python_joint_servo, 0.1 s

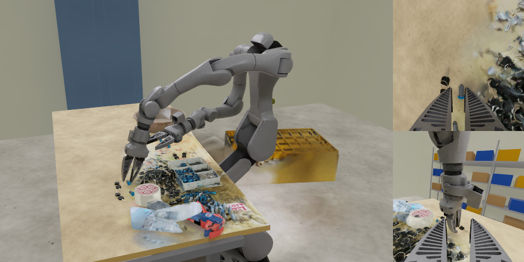R joints -92 -16 -30 -115 2 -18 -2, 585 70 141, 86 49 -12, 50 -85 15, 54. L joints -12 4 144 -47 -64 26 -36, 723 148 27, 34 3 -94, -94 -10 -34, 28. Camera 960 1686 808, -32 -88 -34, -94 34 0
right.servo_j([-1.599, -0.281, -0.532, -2.004, 0.026, -0.307, -0.042])
right.gripper.move(0.054)
left.servo_j([-0.210, 0.078, 2.515, -0.814, -1.120, 0.460, -0.623])
left.gripper.move(0.028)

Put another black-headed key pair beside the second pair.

right.gripper.move(0.056)
left.servo_j([-0.210, 0.073, 2.517, -0.811, -1.118, 0.468, -0.623])
left.gripper.move(0.030)
